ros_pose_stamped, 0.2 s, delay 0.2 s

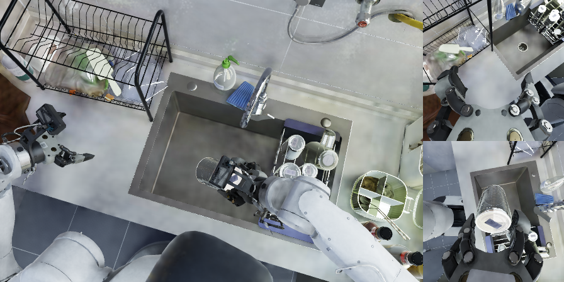R 344 61 259, 1 69 -72, 100 3 4, 77. L 253 450 258, 75 -29 -59, -37 -93 -2, 121. Camera 185 19 1173, 23 13 -96, 49 -87 0
right_pose: {position: {x: 0.3442, y: 0.0607, z: 0.2586}, orientation: {x: -0.642, y: -0.670, z: -0.274, w: 0.253}}
right_gripper: {position: 0.0768}
left_pose: {position: {x: 0.2528, y: 0.4503, z: 0.2578}, orientation: {x: 0.875, y: -0.175, z: 0.444, w: 0.076}}
left_gripper: {position: 0.1206}

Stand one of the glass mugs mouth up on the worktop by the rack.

right_pose: {position: {x: 0.3322, y: 0.1051, z: 0.2904}, orientation: {x: -0.547, y: -0.705, z: -0.333, w: 0.305}}
right_gripper: {position: 0.0362}
